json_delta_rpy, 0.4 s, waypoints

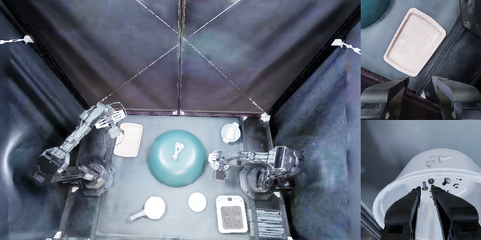R 113 -265 16, 11 -15 -98, 18 98 -12, 13. L 244 350 207, 2 0 -100, -48 88 -1, 35. Camera -213 4 1236, 44 -1 -90, 2 -100 2

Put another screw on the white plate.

{"right": {"position": {"x": 0.5, "y": -0.8, "z": -1.3}, "rotation": {"roll": 0.3, "pitch": -0.1, "yaw": -0.6}, "grip": 0.00}, "left": {"position": {"x": 0.1, "y": 0.1, "z": 0.0}, "grip": 0.57}}
